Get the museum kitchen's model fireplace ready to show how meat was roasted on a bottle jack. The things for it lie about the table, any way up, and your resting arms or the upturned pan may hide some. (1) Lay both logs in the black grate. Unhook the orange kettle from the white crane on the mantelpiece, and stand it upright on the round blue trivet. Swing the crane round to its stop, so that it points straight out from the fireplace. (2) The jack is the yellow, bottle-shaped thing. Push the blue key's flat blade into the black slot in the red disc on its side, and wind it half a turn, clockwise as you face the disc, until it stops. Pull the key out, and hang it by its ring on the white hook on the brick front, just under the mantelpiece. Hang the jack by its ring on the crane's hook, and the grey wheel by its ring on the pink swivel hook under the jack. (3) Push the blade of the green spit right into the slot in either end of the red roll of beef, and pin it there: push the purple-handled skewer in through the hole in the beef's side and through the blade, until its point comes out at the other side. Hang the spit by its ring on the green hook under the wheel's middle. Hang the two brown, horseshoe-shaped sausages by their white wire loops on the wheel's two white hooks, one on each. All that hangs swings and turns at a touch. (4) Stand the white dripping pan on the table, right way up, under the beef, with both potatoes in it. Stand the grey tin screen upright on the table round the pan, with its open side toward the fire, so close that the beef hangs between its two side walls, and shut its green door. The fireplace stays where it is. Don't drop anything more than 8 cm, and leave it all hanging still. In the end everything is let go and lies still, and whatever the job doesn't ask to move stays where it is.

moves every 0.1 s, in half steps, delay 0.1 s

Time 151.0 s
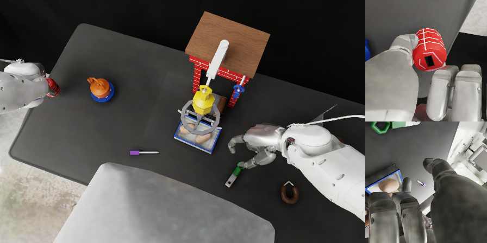C571 R540691283461586466541483410036e591602224 L382696348483598490440498580050e389588277

R510532478541454478500
R508530479541454478500
R508526483533460481500
R507522486528468484500
R504514489521478489500
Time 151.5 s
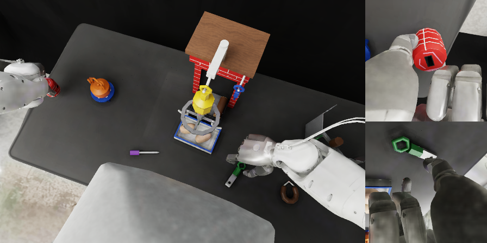C571 R542700276488598487571499430036e592599224 L382696348483598490440498580050e389588277

R503510492514484492500
R503504497506492498500
Re497492508
Re497492508
hold
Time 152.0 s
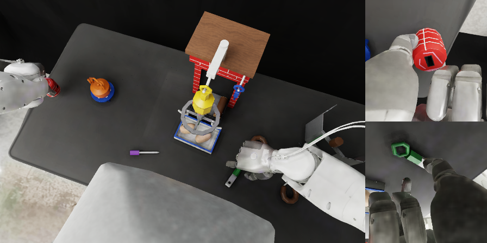C571 R543703274495600496579502439036e592598224 L382696348483598490440498580050e389588277

hold
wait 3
R501518502
R501536502498500501500
R497540499
R497538497
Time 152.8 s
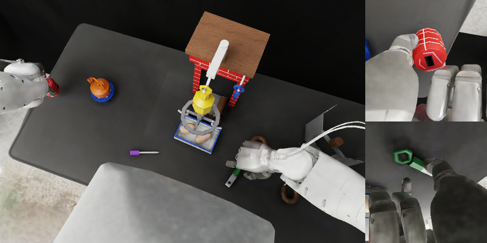C571 R544707275495600496579502439036e590601226 L382696348483598490440498580050e389588277

R497530497
R497524499e484508518
R498516501501500502486e486502517
R498508501501500502486
R500504500500500500471
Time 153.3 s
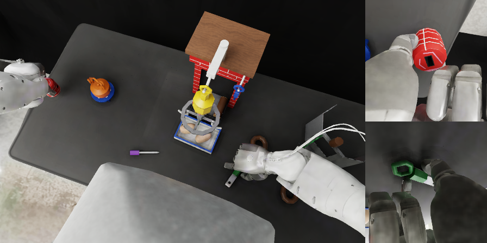C571 R543714274494600496579502439028e587604229 L382696348483598490440498580050e389588277

R497500499500500500478
R500500500500500500487
R500500500500500500487
R500500500500500500487
R500480500
R500458500
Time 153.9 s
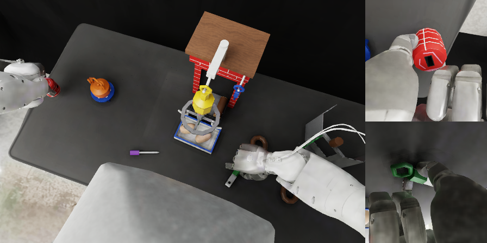C571 R543713274494600496579503439017e587604229 L382696348483598490440498580050e389588277

R503458501
R503466501
R500480500e500478504
R500494500e495488509
hold
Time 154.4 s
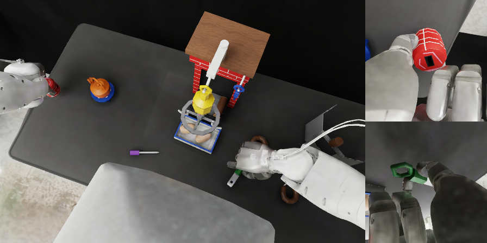C571 R543706274494600496579502439017e589597228 L382696348483598490440498580050e389588277

hold
hold
hold
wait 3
R512486502493512494490 L521498482497500493490
R523474503487524490490 L541496465496498485490
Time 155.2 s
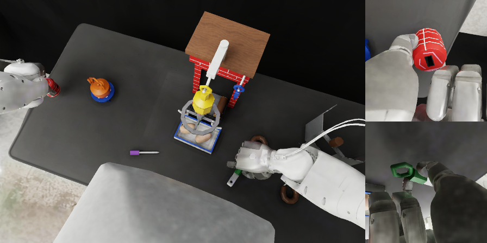C571 R543705274495600495578501438017e590596228 L383696347484598490440499580050e389587276

R539458505482540484490 L568492447493494475490
R550444505478552479490 L592490436490494467490
R555436507477556477490 L602488434489494464490e479472483
R557436506475558476490 L604488433491494463490e486476488
R555436507475558476490 L613486438490494461490
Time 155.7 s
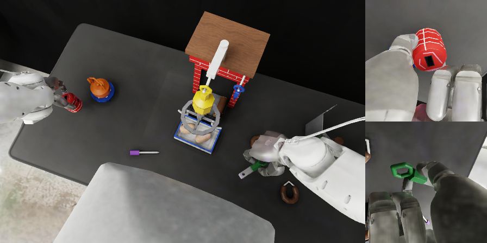C571 R554692277506597475542475413017e593586223 L405695331512597481440522577050e383582271

R555436507475558476490 L611488439488494462490
R553438506475556478490 L611488439490494461490
R550442505478552479490 L611490439490494461490
R541452504481542482490 L614490442488494462490e511504510
R529464503486532487490 L613492445488494462490e519506518
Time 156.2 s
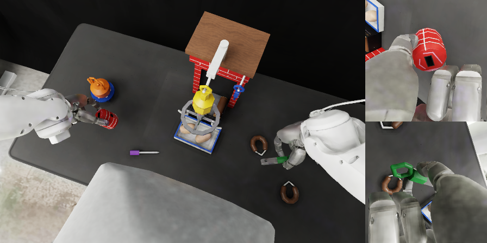C571 R567676280505587450488451414017e594578220 L436692315548584474449551569050e380582269

R502486504492518492490 L619490447490496461490
R476504504 L618492445488496462490
R480506500 L618492445488494462490
R496502500 L619492447488494462490
L621492448488496462490
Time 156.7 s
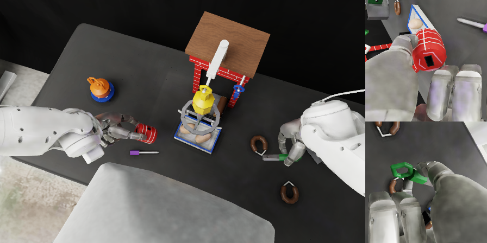C571 R566674281504584446476448418017e593577222 L468689301576557470469573560050e387589274

L622492450487496460490
L622494454487496460490
L624494453488496462490
L624492455488494462490
L625492457487494460490
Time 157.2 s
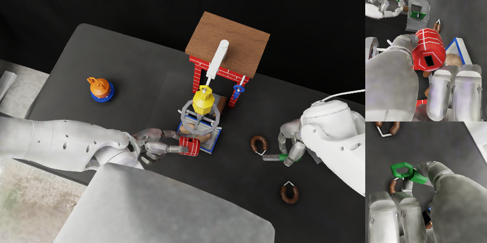C571 R567674281503584446476448418017e593577222 L501687290593522470496586551050e400604279

L625492457487496460490
L624492460488496462490
L610494468488498468490
L596492474490498472490
L568494486493498479490
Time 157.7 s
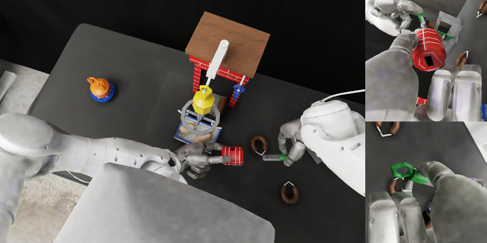C571 R567674281503584446476448418017e593577222 L532686282596487474523588542050e419623277

L545496489494498487490e531536476
L523498497497498493490e510522483
L507502495
hold
hold
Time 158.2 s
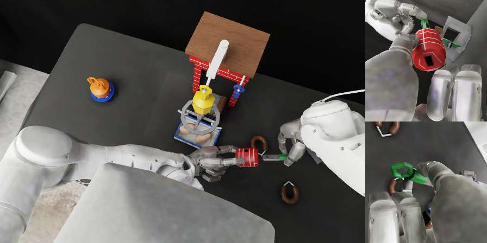C571 R566674281503584446476448418017e593577222 L540685280595478476530587540050e426629273

hold
R496500502
R494502501
R494502501497500499490
R494502501
R494502502
R494502502
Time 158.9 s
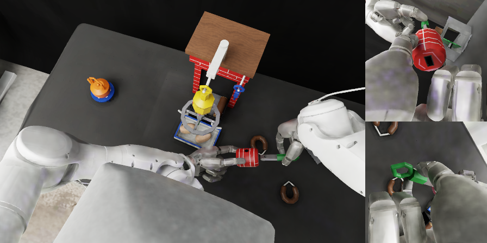C571 R565674281504583445476447419017e592577224 L540685280595478476530586540050e426629273

R494502501
R494502501
R492502501
R492502501
R494502501
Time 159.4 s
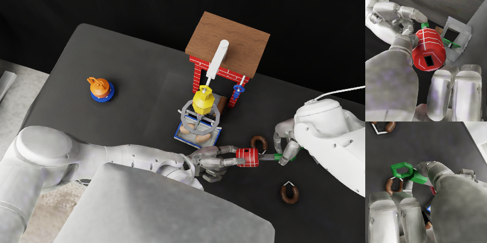C571 R563675281504583445476447419017e591577224 L540685280595478476530586540050e426629273

R494502501
R494502501
R494502501
R491502499
R494502501
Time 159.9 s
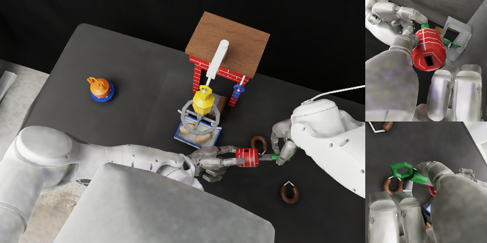C571 R562676281504583445476447419017e591578225 L540685280595478476530587540050e426629273

R494502501
R494502501
R494502501
R494502501
R494502501
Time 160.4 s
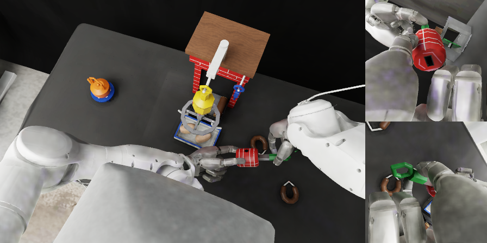C571 R560676282504583444476447419017e591578226 L540685280595478476530587540050e426629273

R492502501
R492502501
R494502501
R494502501
R494502501
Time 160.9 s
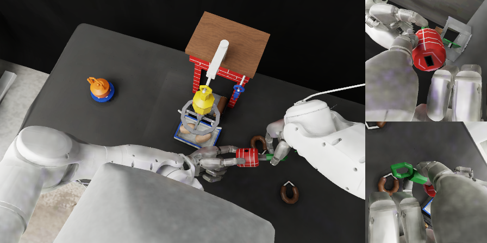C571 R558677282504583444476447419017e590578227 L540685280595478476530587540050e426629273

R494502501
R494502501
R494502501
R494504501
R494502501
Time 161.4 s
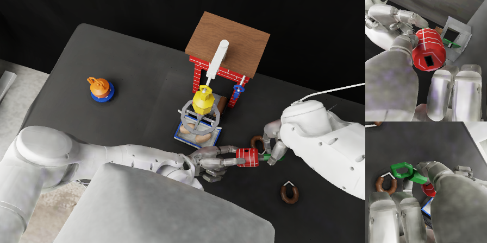C571 R557677282504583444476447419017e590579228 L540685280595478476530587540050e426629273

R494502501
R492502501
R492502501
R494502501
R496502500
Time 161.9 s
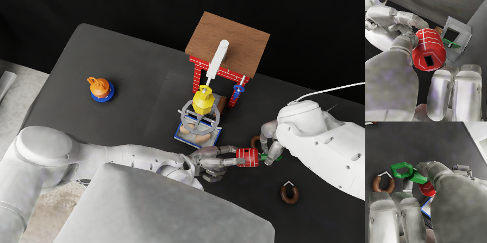C571 R555678282504583444476447419017e589579229 L540685280595478476530587540050e426629273

R494502501
R494502501
R494502501
R494502501
R494502501e492492508
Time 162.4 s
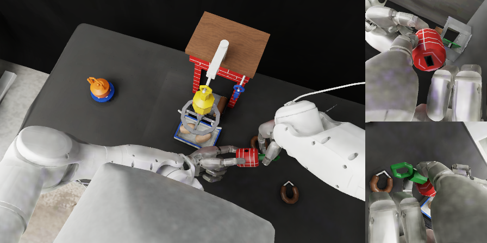C571 R554678282504583444476447419017e588579229 L540685280595478476530587540050e426629273

Re492492508
hold
hold
hold
R498500501498500501521
R498500501498500501521
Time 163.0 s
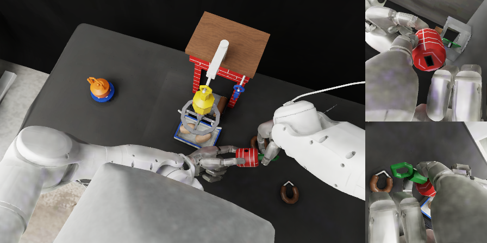C571 R553679282504583445475447419017e588578230 L540685280595478476530587540050e426629273

R497500499500500500515
hold
hold
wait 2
R509486507
R517472514
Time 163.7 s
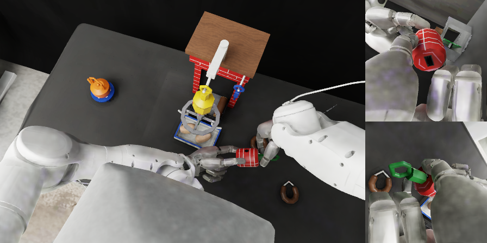C571 R553678282504583444476446419031e587578230 L541685280594478476531586540050e426629273

R515472515
R514476512
R508486508
R501496502
hold
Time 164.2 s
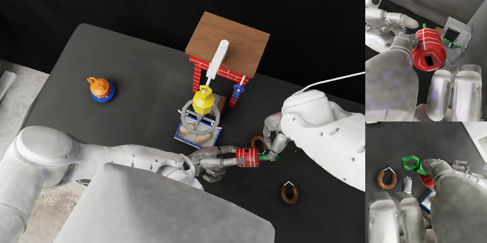C571 R556673285504583444475447419031e588576229 L541685280594478476531586540050e426629273

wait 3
R497504497506490498500
R491508495510482493500
R481508495520470491517
R471508497528460490517
R461500500530458494533
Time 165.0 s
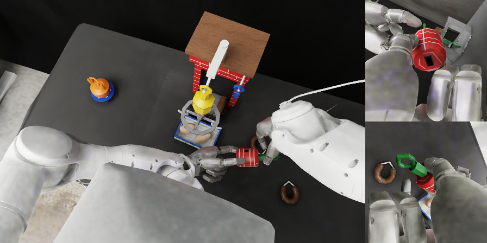C571 R553674284518588456489458410043e588575228 L541685280594478476531586540050e426629273

R454494500529458496526
R456490499526466500513
R458490498522472501500
R471492499515480500500
R481492502511486500500
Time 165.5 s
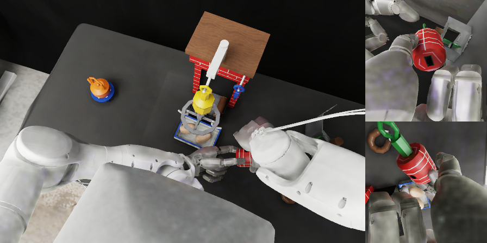C571 R542673282529595486518480404071e590572226 L541685280595478476531586540050e426629273

R492496501505494502500
hold
hold
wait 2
R506514498
R510530498
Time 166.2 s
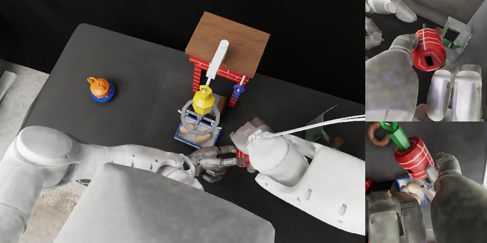C571 R540672282529595491523484404071e590572225 L541685280595478476531586540050e426629273

R511534495
R511532495
R509528496
R507524497
R504512498500502500460
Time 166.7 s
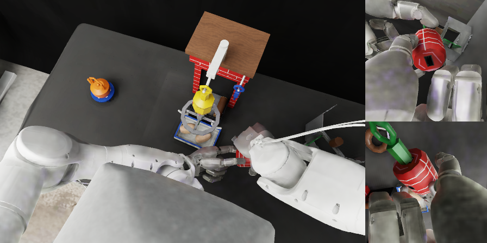C571 R543680281529595490523484404071e590576226 L541685280595478476531586540050e426629273

R502502499500502500460
R500500500500500500460
R500500500500500500460
R500500500500500500460
hold
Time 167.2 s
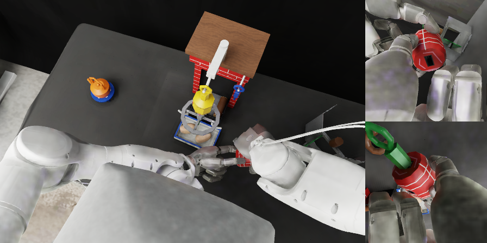C571 R544681281529595490522484404053e590577226 L540685280595478476530586540050e426629273

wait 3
L500500500500500500520
L500500500500500500520
L500500500500500500517
hold
hold
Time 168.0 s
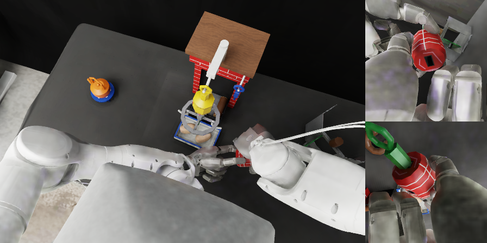C571 R544681281529595490522483404053e590577226 L541685280595478476530586540064e425629273

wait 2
L476506506
L455512511
L454514513
L461512510
L478506505
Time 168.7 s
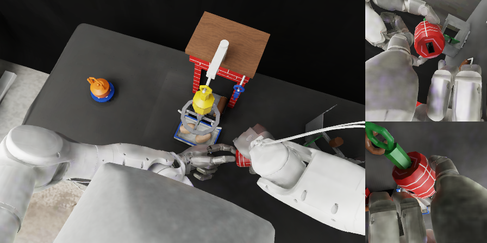C571 R544681281529595490522483404053e590577226 L533687282594478476531586540064e421628273

L494502502e489506494
Le493506494
L497504499
hold
hold
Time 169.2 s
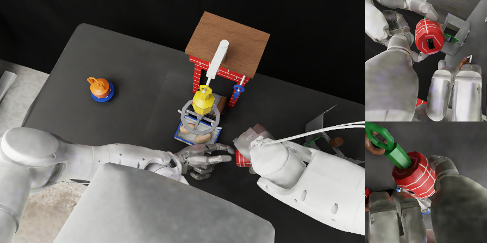C571 R544681281529595490522483404053e590577226 L531687282594478476531586540064e418629272

hold
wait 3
L476506504510502509500
L451512508521504517500
L418520516535506526500
L392526518545506533500
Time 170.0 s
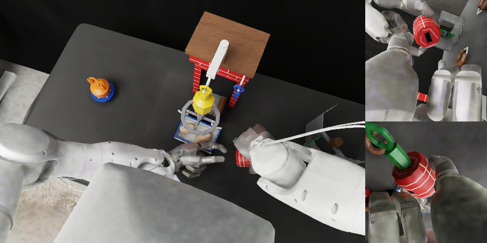C571 R544681281529595490522483404053e590577226 L523689283595489472524584549064e413625274

L379528523549506538492e423448503
L378526520550506540492e427448497
L378528520549506538482
L377528522549508538485
L379528522549506538487
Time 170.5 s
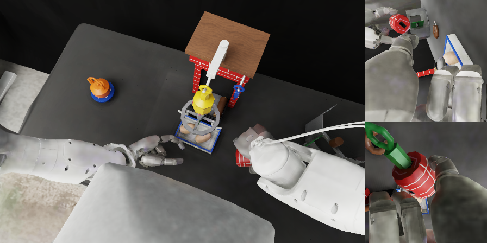C571 R544681281529595490522483404053e590577226 L491697288588537471503557582045e396611275

L379526522549506538494
L382526520549506538500
L384526519549506538500
L402520516539506531500
L419516515533506525500e478494483
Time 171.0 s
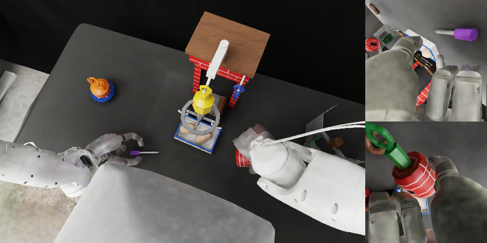C571 R544681281529595490522483404053e590577226 L459704292567574492496515599035e388602273

L444512511525504518500e469504474
L456512504516500513500
L479506502508500508500
L494502501
hold
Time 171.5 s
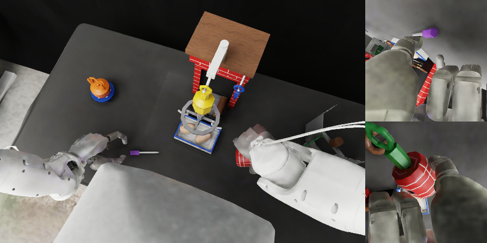C571 R544681281529595490522483404053e590577226 L448706295557582503497498600035e384602269

hold
hold
L513520501
L528538499
L530540494
L524536496
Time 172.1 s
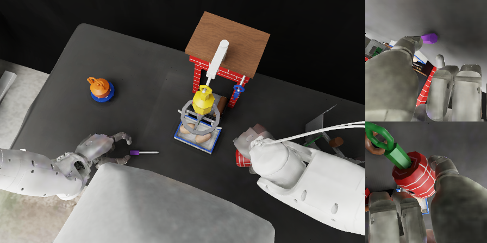C571 R544681281529595490522483404053e590577226 L452711295557582503497498600035e386606270

L516524497497500499485
L509512496497500499485e493520483
L504506498500500500475e488512483
L495506498500500500482
L497502499500500500490
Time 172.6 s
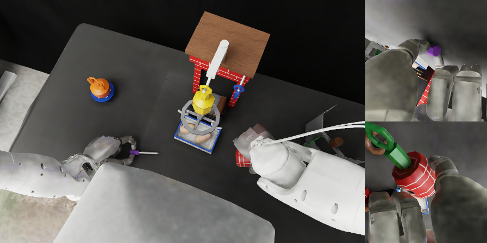C571 R544681281529595490522483404053e590577226 L455715294558582503498498600013e387611268

L497502499498498501490
L497502499498500501490
L498482501
L500460500
L499456503
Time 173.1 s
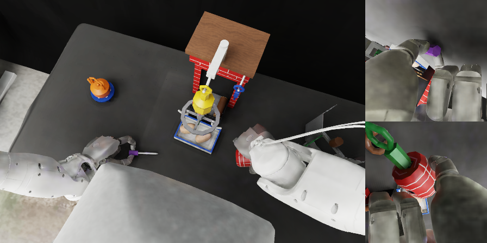C571 R544681281529595490522483404053e590577226 L455713294557582502498499600013e386610268

L499464503e466482477
L499480503e475494478
L493496499
L500500500
hold
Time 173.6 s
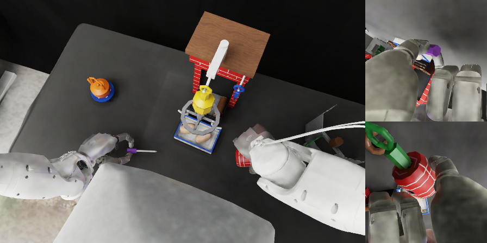C571 R544681281529595490522483404053e590577226 L455707294557582502498499600013e380605265

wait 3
R498500494493512505490 L508480499494512507490
R497500488485526511490 L514460498488524514490
R491502484477542517490 L519432503483538522490
R481504482469554520490 L526414500477550527490
R474504481466558521490 L529408507477550527490
R471504482466560523490 L528410505477550527490
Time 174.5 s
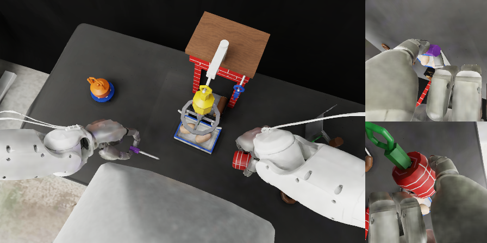C571 R541681279511594468495468405053e591580226 L459694293540588475525515596013e377594264

R467504484466560523490 L525426502481542521490
R464504483466558523490 L522442501487532516490
R461504484466558523490e486500519 L524474490493518509490
R459506485466558523490e483492522 L527498482
R457502490467558521490 L514504487
